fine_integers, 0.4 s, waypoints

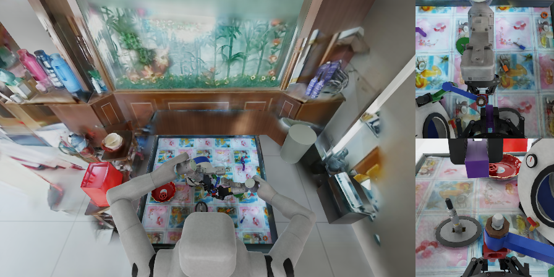R 421 -26 79, -2 87 -49, 100 2 0, 16. L 405 -8 225, 3 -50 -87, -100 -4 -1, 11. Camera -72 14 1237, 64 0 -77, 2 -100 1
42066,-2567,7880,-15607,-15882,-9069,1584,40544,-751,22476,19727,-18908,5353,1116

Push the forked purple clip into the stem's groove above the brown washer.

42061,-2568,7876,-15600,-15882,-9079,0,41548,-5871,19345,19188,-19431,5078,0
